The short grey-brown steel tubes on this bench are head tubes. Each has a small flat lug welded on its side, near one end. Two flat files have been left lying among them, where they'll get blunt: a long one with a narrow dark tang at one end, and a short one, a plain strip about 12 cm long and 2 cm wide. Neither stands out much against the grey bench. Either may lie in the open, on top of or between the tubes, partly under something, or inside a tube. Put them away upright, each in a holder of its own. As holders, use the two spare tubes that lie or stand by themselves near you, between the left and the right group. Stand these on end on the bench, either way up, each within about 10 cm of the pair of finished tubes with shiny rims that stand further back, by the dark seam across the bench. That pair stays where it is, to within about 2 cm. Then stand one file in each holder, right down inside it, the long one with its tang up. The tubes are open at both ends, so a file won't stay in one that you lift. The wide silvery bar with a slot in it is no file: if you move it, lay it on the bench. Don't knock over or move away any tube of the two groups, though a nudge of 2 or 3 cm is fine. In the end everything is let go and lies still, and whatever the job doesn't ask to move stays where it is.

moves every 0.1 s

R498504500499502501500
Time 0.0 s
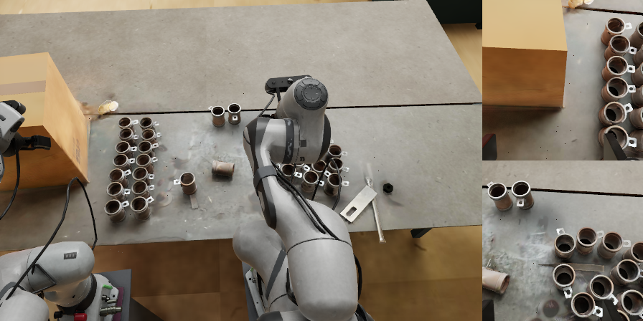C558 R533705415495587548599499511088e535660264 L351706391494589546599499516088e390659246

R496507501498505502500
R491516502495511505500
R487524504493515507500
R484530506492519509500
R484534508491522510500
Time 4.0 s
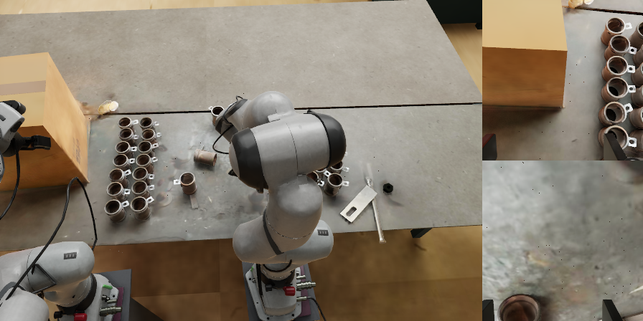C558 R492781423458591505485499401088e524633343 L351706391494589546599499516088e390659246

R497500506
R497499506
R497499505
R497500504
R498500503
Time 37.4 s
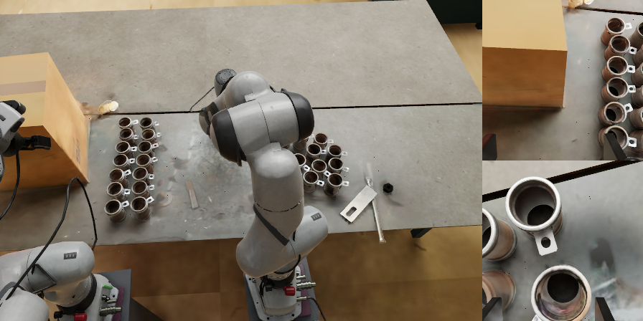C558 R493774470504597525598501480078e514642363 L351706391494589546599499516088e390659246

R482483456493494498500
R483494459493494498500
R480503458492492498500
R479508459491491498500
R476510457491490499500
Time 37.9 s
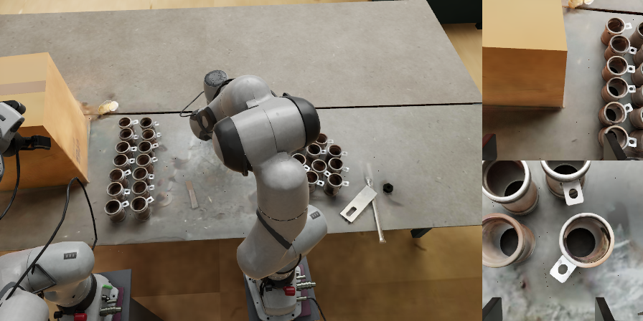C558 R484772457503598518599499489078e515639356 L351706391494589546599499516088e390659246

R483507467493493499500
R481506466492493500461
R480506463491492500461
R476507459490490500464
R481505467493492500475
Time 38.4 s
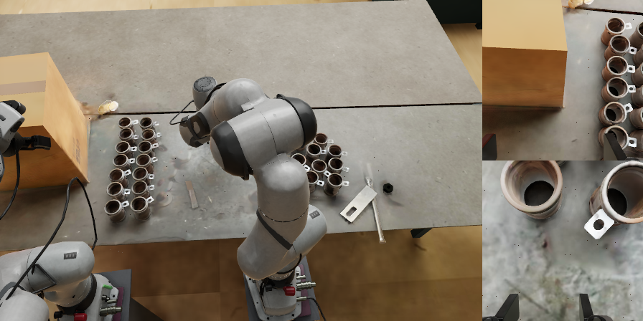C558 R475775446503599510600498499048e514638354 L351706391494589546599499516088e390659246

R480506466493492500485
R479507464492492500500
R476508459490491500500
R482505467492493500500
R481506467492493500500
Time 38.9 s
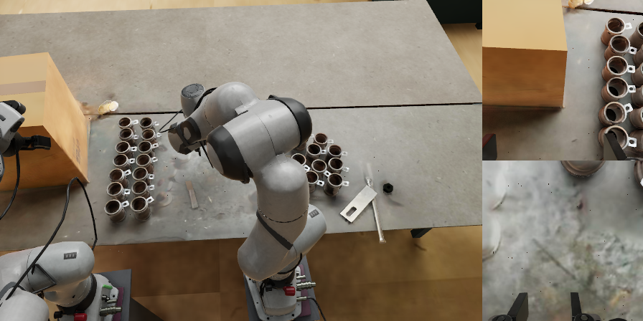C558 R466778434502600503600498509039e512638353 L351706391494589546599499516088e390659246

R480507465492492499500
R476509461491491499500
R481507469493493499500
R482508471493493500500
R485509474493494500500
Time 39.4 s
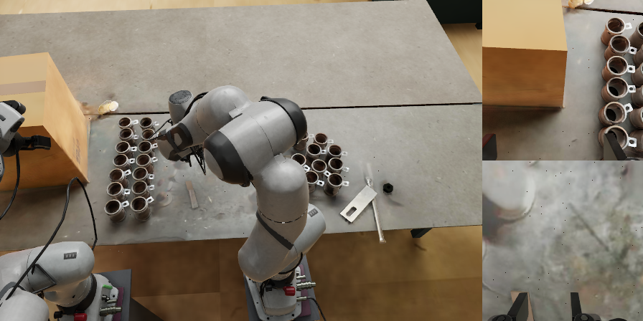C558 R458780424502600496598498519039e510638352 L351706391494589546599499516088e390659246

R486510476493494500500
R487510478493495499500
R488509481494495499500
R491507485495496499500
R492506489495497499500
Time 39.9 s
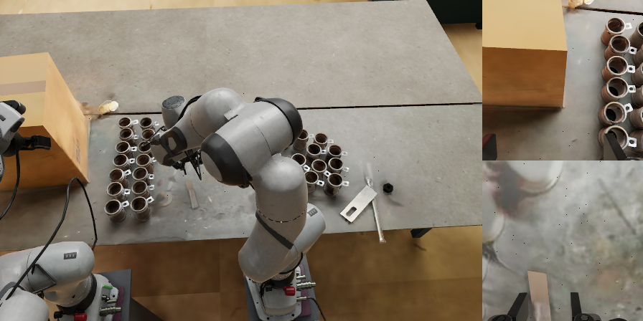C558 R454782417503600491597499525039e508639352 L351706391494589546599499516088e390659246

R493506490495498500500
R492505491495498500500
R492506492496498500500
R492505492496498499500
R493505493496498499500
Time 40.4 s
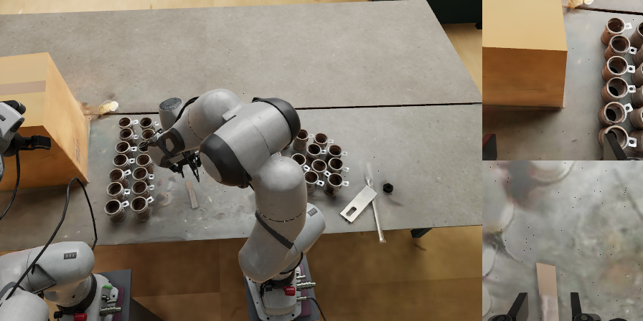C558 R452782414503599489596500528039e508639352 L351706391494589546599499516088e390659246

R494505495496499499500
R496504497497499499500
R497504498497500500500
R498504498
R498503498
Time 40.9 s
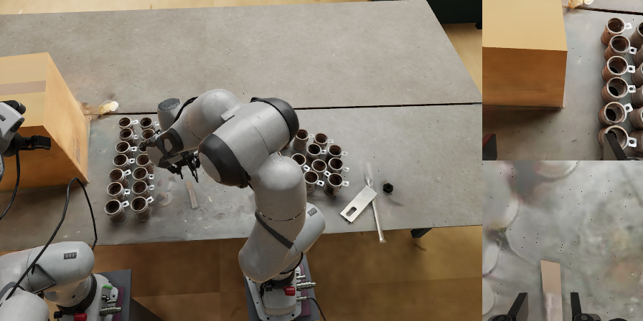C558 R451783413503599488596500528039e507639352 L351706391494589546599499516088e390659246

R499503499
R499502500
hold
hold
hold
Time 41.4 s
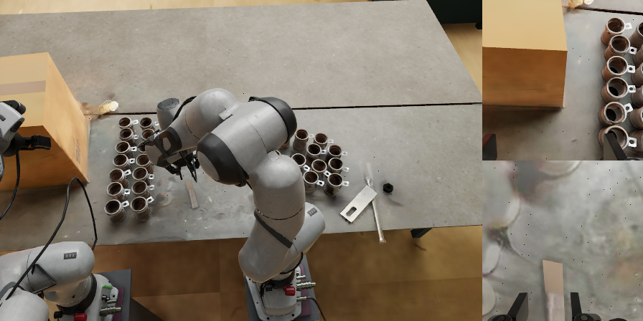C558 R450784413504599486596500528039e506640353 L351706391494589546599499516088e390659246

hold
hold
hold
hold
hold
R500504499497499499500
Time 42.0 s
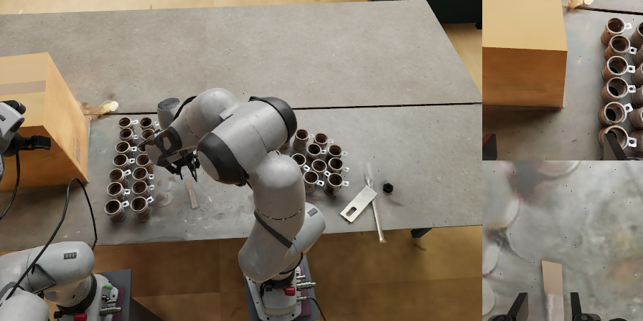C558 R450784413504599486596500528039e506640353 L351706391494589546599499516088e390659246

R500508498495499498500
R500518497489498496500
R499526497486497495500
R498525500488497496500
R497527502490498497500
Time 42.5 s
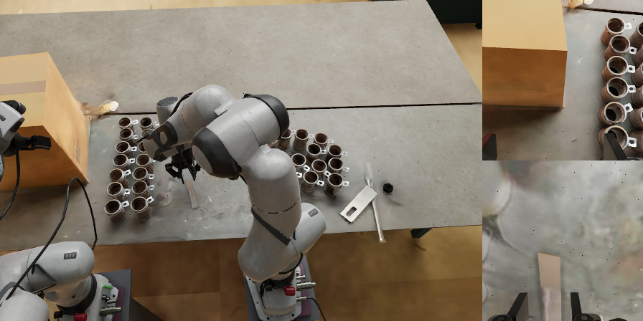C558 R451788410508596475595500531039e503643359 L351706391494589546599499516088e390659246

R497525502492499498500
R497521501494499498500
R498518501496499499500
R498515501
R498512501
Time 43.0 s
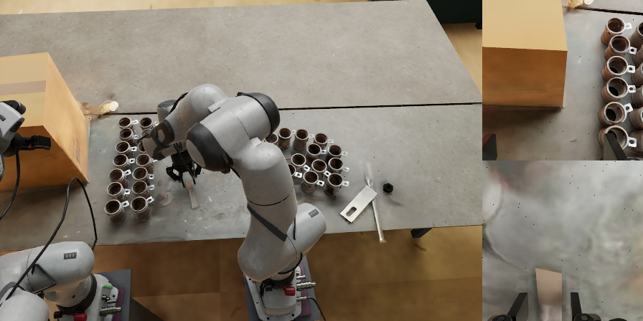C558 R451795410511594467595501533039e499649365 L351706391494589546599499516088e390659246

R499510501
R499510502
R499510503
R499510503
R498509504
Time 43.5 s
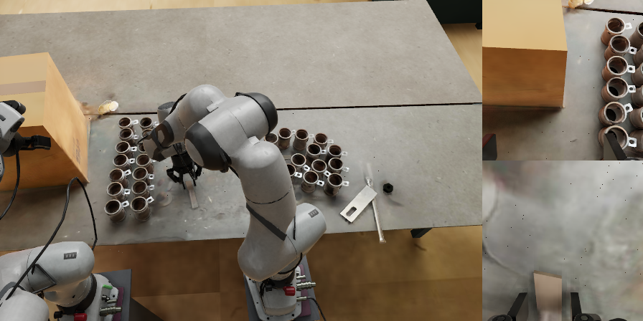C558 R451798409511593466594500533039e498650367 L351706391494589546599499516088e390659246

R498508504
R498507504
R498506504
R498505504
R498505504
R498505504
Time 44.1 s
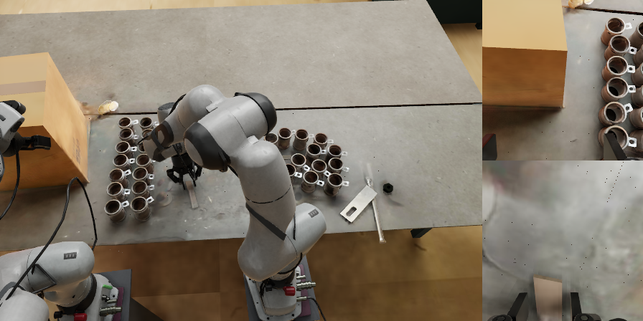C558 R451799409511593466594500533039e497651367 L351706391494589546599499516088e390659246

R499504504
R499503502
R500503502
R500503501
R500503501
R500503501
R500503501
R500503501
R500503501
R500503501
R500503501
R500501501
R500499502
R500499502501501500495
R501499501500501499495
R501499500500500499463
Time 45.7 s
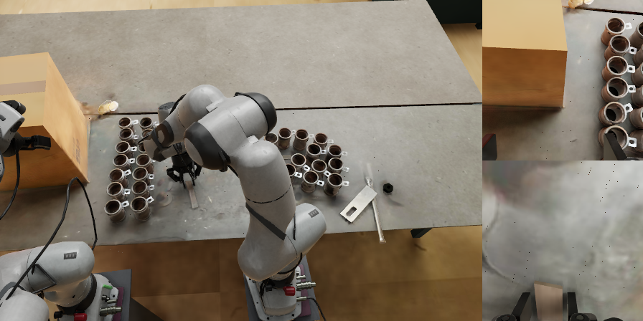C558 R451799411510594467595501532032e497651367 L351706391494589546599499516088e390659246

R501499498500500499466
R501499498500500499469
R501500497500500499478
R501500497500500499478
R501500497500500499478
R501500497
R501500497
R501500497
R502500497
R502496497
R502492497
R502479497
R502466497
R502450497
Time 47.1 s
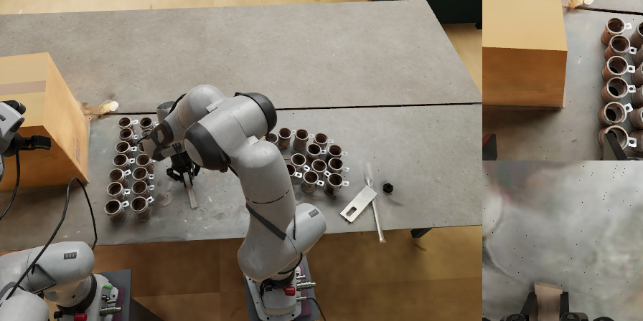C558 R450797411510594468595501532022e498650366 L351706391494589546599499516088e390659246

R504436497
R505437497
R506444497
R507461497
R508475496
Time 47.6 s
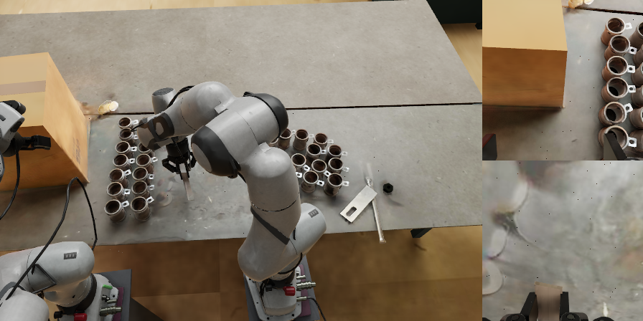C558 R449782411509594468595501532022e503644360 L351706391494589546599499516088e390659246

R509485496
R509489496
R509489496
R508488497
R507488498
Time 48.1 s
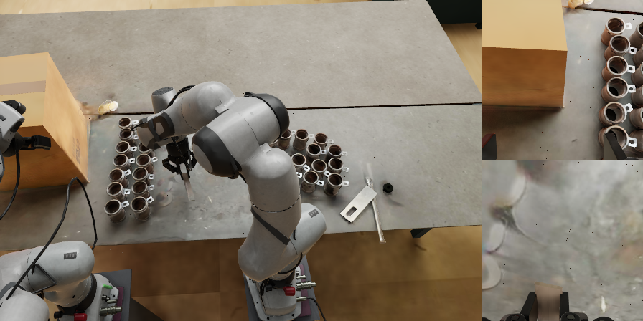C558 R450781410511594467595501532022e503643359 L351706391494589546599499516088e390659246

R505489500
R504493500
R503497500
R502501500
R501503500
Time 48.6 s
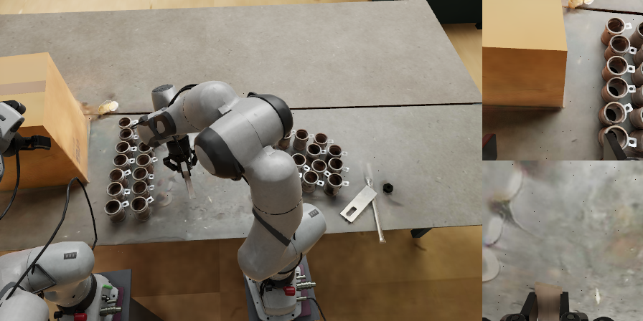C558 R451778410511594467595500532022e505642358 L351706391494589546599499516088e390659246

R500503500
R499502501
R498502502
R498501502
R498501502
R498501502
R498501502
R498501502
R500499506502501500490
R501497511505502500490
R505492521512505500490
R508486530517507500490
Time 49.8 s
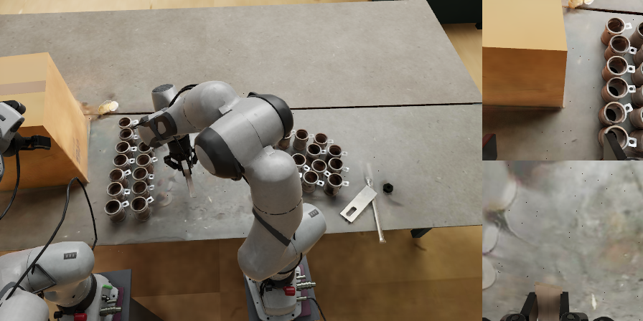C558 R452778414511595472595497530022e505642357 L351706391494589546599499516088e390659246

R512480535522509500490
R516476535524510500490
R517475533525510500490
R517475531525510500490
R516475530525510500490
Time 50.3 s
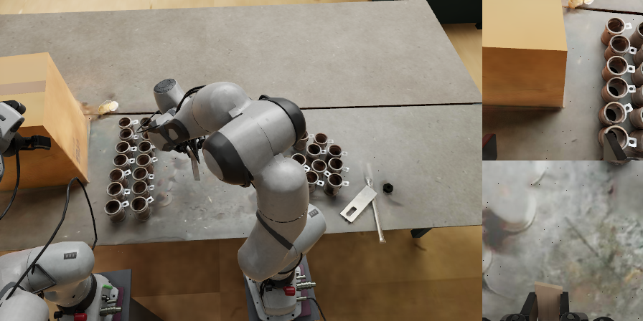C558 R457770430512599501598488517022e510638351 L351706391494589546599499516088e390659246

R515476530525510501490
R514477531525510501490
R514477531525510501490
R514477531525510502490
R513477531524510502490
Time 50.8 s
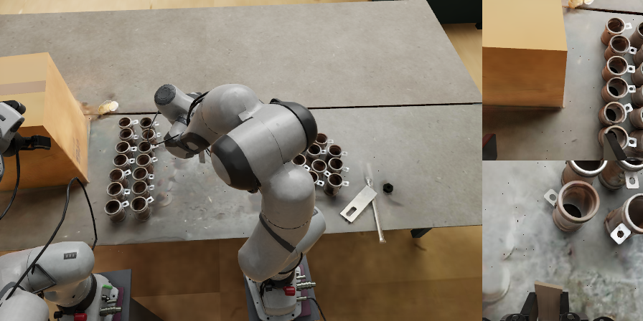C558 R462762444515595529599484501022e514636347 L351706391494589546599499516088e390659246

R512477531524509502490
R512477531524509502490
R511478532524509502490
R510478533523509502490
R509477535523509502490
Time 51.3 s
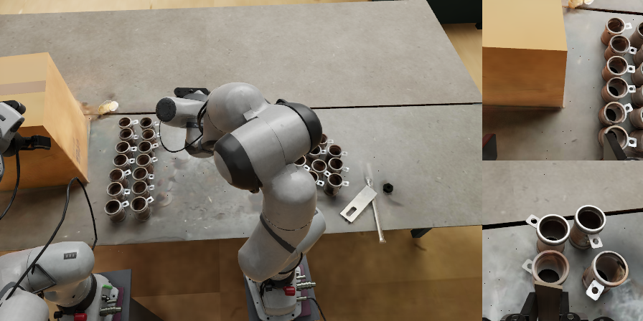C558 R469753459522579558597487482022e516635347 L351706391494589546599499516088e390659246

R509476537524509502490
R510477539524509500490
R509480538523509500490
R504488528516507499490
R502492526514506499490
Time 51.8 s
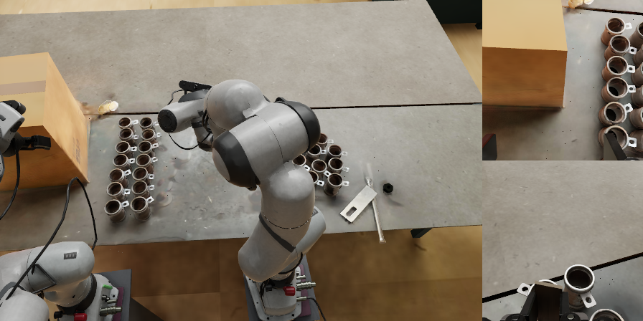C558 R474745472528560575595495469022e515636349 L351706391494589546599499516088e390659246

R502495523513506499490
R502496523513505499490
R501503517510504499490
R499509512507503499490
R497512508505502499490
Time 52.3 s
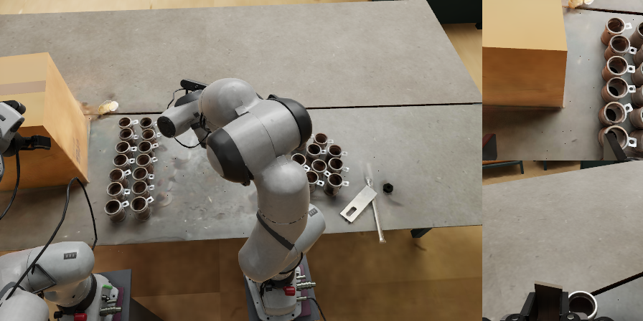C558 R476744478533550580593500463022e512638352 L351706391494589546599499516088e390659246

R497513506504501499490
R496512504
R496512503
R496512502
R496510501
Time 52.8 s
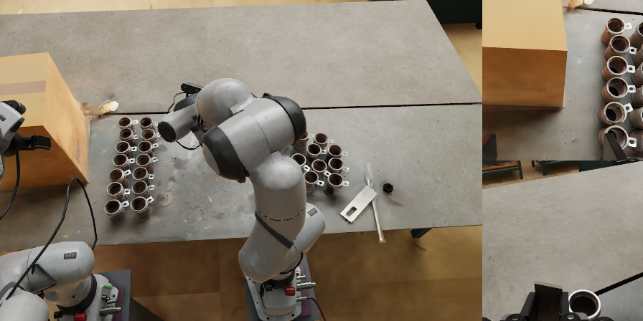C558 R476747479533548581592501462022e509639354 L351706391494589546599499516088e390659246

R497507501
R497505501
R497503501
R497502501
R497503501
R497503501
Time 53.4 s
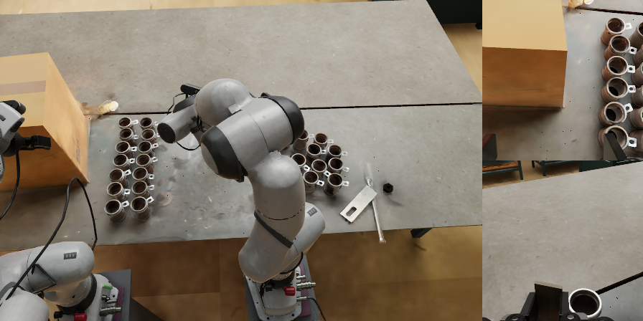C558 R475748479533547582592501462022e509640355 L351706391494589546599499516088e390659246

R498503501
hold
hold
hold
hold
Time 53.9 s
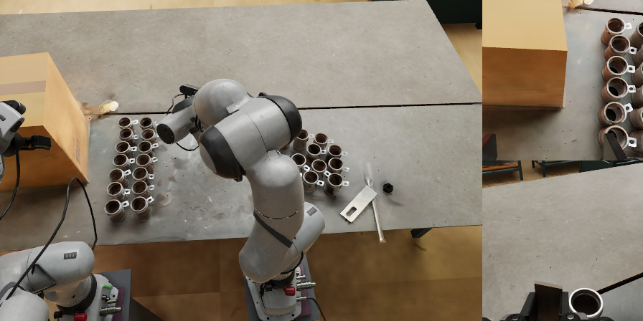C558 R475749479534547582592500462022e508640356 L351706391494589546599499516088e390659246

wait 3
R500502499
R500504499
R500510498
R499516498
R499522497
R498526497
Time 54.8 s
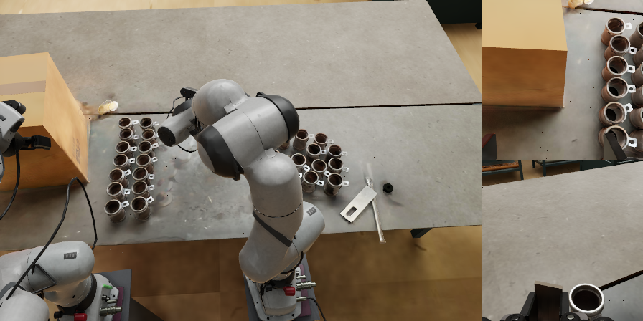C558 R475753479533547582593500462022e506641357 L351706391494589546599499516088e390659246

R498529497
R497529497
R497530498
R496528498
R496521499
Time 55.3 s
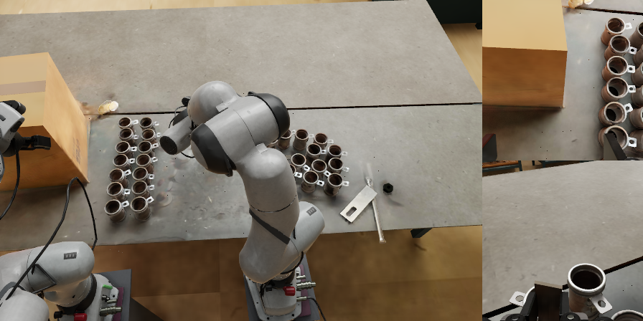C558 R475763477533547582593500462022e502645361 L351706391494589546599499516088e390659246

R496518499
R497515499
R497513499
R498511499
R498511498
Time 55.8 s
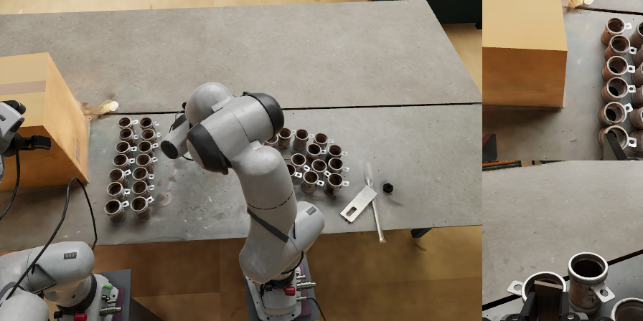C558 R474768477533547582593500462022e500647364 L351706391494589546599499516088e390659246

R498511497
R497511496
R497510496
R498508497
R498506498
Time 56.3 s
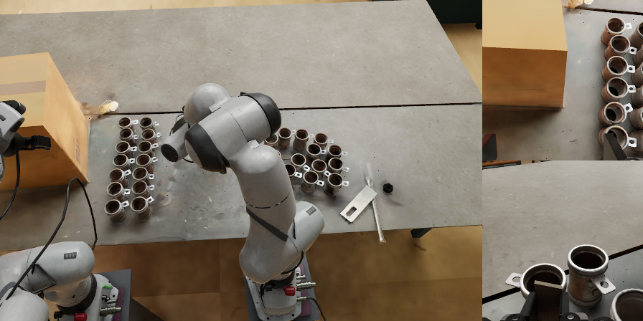C558 R474771476533547582593500462022e499648365 L351706391494589546599499516088e390659246

R498504499
R498502499
R498502499
R499502498
R499502498
R500502499
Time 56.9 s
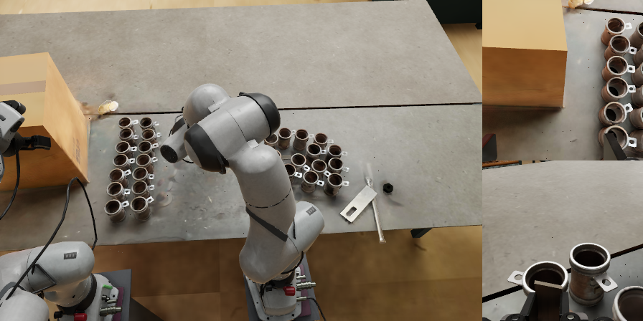C558 R473772476533547582593500462022e498649365 L351706391494589546599499516088e390659246

R501501500
R502501500
R502500500
hold
hold
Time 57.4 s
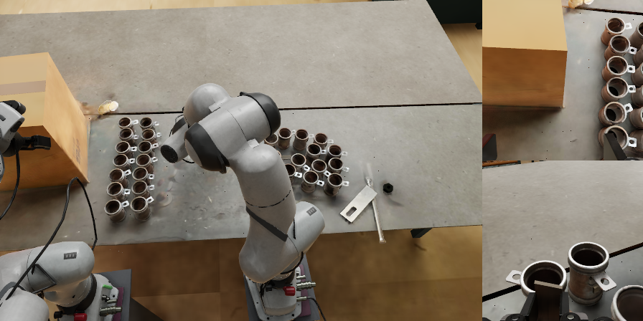C558 R474772476533547582592500462022e498649365 L351706391494589546599499516088e390659246

hold
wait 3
R500500500499500500520
R500500500499500500520
R500500500499500500520
R501500500499500500512
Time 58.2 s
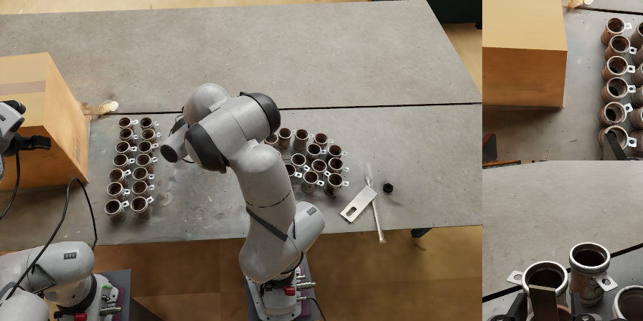C558 R473772476533547582592501462041e498649365 L351706391494589546599499516088e390659246

hold
hold
hold
hold
hold
hold
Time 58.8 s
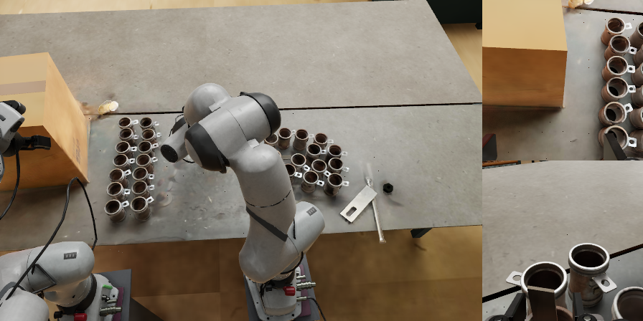C558 R474772476534547582593500462042e499648365 L351706391494589546599499516088e390659246

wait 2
R498497495
R497492492
R494481485
R491471477
R489463469
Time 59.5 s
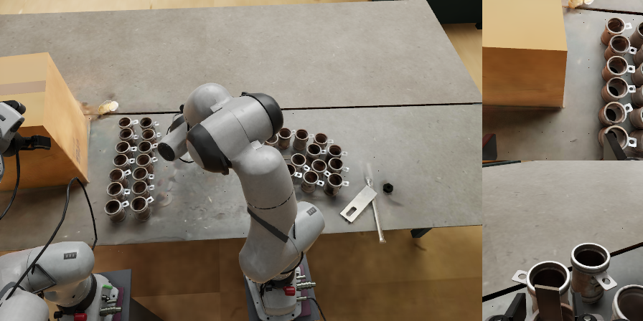C558 R472769475533548581592500462042e500647363 L351706391494589546599499516088e390659246

R489457464
R496460463501503499500
R503465463501505499500
R517482467500512501500
R528496471498517503500
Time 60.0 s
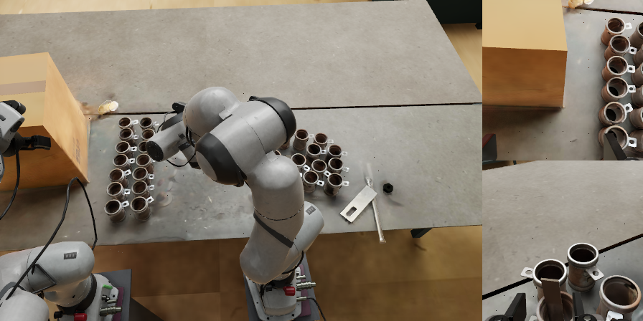C558 R469758463536552578590503457042e506640353 L351706391494589546599499516088e390659246

R537509475497521504500
R541517478496523505500
R544520480496525506484
R545522482496526506484
R545523483496526507487
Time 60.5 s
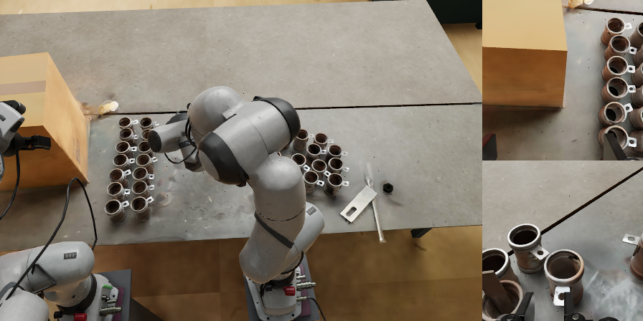C558 R482764455550562560574505433027e507639353 L351706391494589546599499516088e390659246

R544525483496527506500
R543526483496527506500
R542528483496527506500
R542528483496527506500
R541528484496527507500
